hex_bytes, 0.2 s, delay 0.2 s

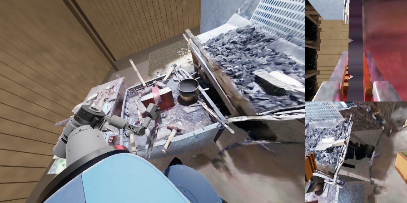R 511 144 -238, 52 62 58, 27 53 -80, 68. L -164 574 502, 48 1 88, 0 100 -1, 7. Base. Head 47 58. Camera 833, -27 71 65, 94 35 0

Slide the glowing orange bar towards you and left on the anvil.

8008008008008008000007907FE7A98007FE7F0FFF800800800800800
